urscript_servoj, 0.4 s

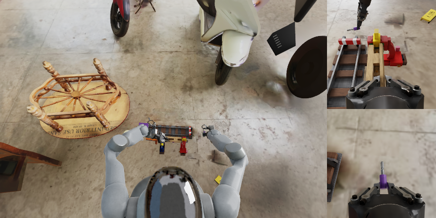R joints -2 59 -88 38 111 -17 2, 584 -358 26, 39 2 -92, 7 -100 1, 15. L joints -3 -73 96 -42 -61 -20 39, 490 -15 116, -4 -71 -70, -100 6 0, 11. Camera 46 17 1541, 47 1 -88, 0 -100 -1
servoj([-0.0411, 1.0350, -1.5430, 0.6718, 1.9447, -0.3047, 0.0385]) # right
rq_move(214) # right
servoj([-0.0519, -1.2707, 1.6801, -0.7368, -1.0731, -0.3411, 0.6859]) # left
rq_move(227) # left

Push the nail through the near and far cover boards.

servoj([0.0839, 0.7856, -1.4699, 1.2166, 1.9784, -0.2638, 0.3071]) # right
rq_move(255) # right
rq_move(255) # left
